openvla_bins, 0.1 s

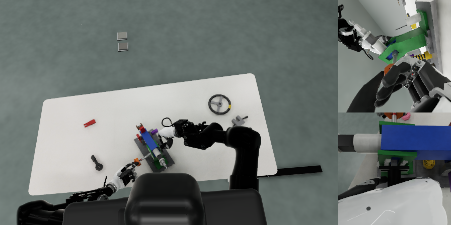R -28 168 1155, -36 79 49, -50 -61 62, 21, tips -36 124 220, -31 162 204, -40 120 159, -60 125 150, -80 130 142. L -153 245 1122, 66 -73 17, -18 6 98, 38, tips 36 116 225, 31 172 207, 41 123 159, 61 128 151, 82 135 145. Camera 1224, -2 -41 -91

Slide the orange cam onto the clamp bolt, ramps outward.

128 128 128 128 128 128 0 128 128 128 128 128 128 128 128 128 128 128 128 128 128 128 129 128 128 128 128 128 0 128 128 128 128 128 128 128 128 128 128 128 128 128 128 128
